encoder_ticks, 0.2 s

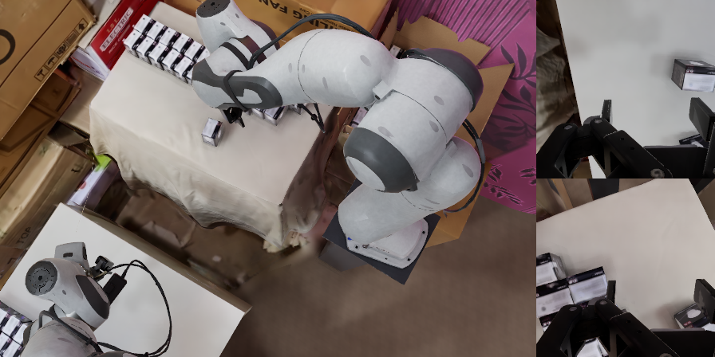R joints -26 -2 15 -142 7 119 4, 368 -357 149, -33 17 -93, 33 94 5, 72. L joints -6 34 -5 -128 7 159 -11, 512 191 -41, -3 1 -100, 9 100 0, 72. Camera 124 -16 1362, 11 -18 -98, -86 -51 0
1749,2023,2222,434,2127,3398,2089,72,1975,2432,1992,595,2123,3860,1921,72

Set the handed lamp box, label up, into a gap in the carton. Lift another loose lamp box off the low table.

1770,2086,2244,497,2089,3393,2068,72,2016,2458,1991,599,2127,3887,1975,72
